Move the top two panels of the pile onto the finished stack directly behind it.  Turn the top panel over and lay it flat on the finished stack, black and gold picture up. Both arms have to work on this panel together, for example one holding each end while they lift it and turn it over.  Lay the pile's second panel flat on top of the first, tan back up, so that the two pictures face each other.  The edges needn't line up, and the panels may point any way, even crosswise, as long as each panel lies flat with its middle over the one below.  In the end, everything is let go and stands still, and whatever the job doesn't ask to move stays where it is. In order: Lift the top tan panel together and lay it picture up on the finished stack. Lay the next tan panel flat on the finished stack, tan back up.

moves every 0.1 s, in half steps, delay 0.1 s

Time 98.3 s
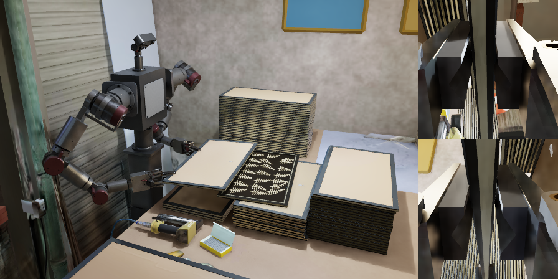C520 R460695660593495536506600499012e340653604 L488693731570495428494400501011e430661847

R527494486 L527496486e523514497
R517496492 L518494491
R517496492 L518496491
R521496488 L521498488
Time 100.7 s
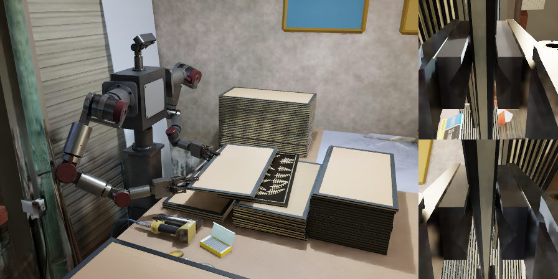C520 R489695645593497537504600499012e357661591 L514694716571497430496400501011e445671837

R525500490 L524498489498498501490
R527500489 L526500487
R527498489500498500490 L524500489
R521498491 L518498491
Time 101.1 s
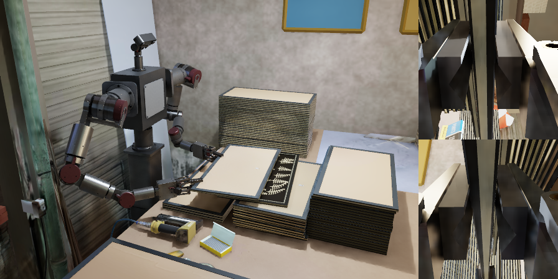C520 R494696642593497537503600499012e361662589 L519695714572497430497400501011e448672834

R521498491 L518500491
R524500489500498500490 L523500490500498500490e527506489
R526500487 L524500489e529506488
R529500488 L526500487498498501490
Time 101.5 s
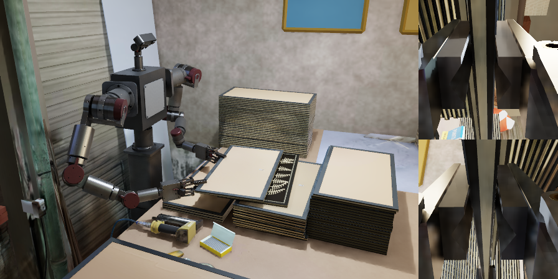C520 R498696640592498538502600499012e366663586 L523696712572498431498400501011e451673832

R521498491 L518498491
R519498492500498500490 L519498492
R523500490 L521500491
R527500489500498500490 L524502489500498500490
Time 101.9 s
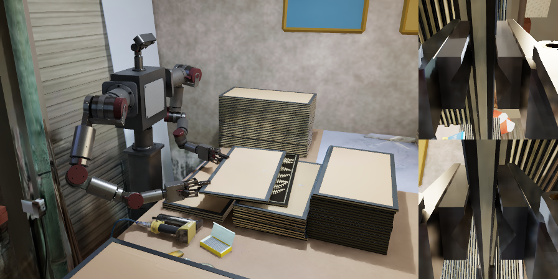C520 R503697638592498539502600499012e370664584 L527696710573498431498400501011e455674830

R527500489 L524502489
R521498491 L518500491500498500490e525504490
R519496495 L519496492e532504495
R520498497 L528496493498502501490
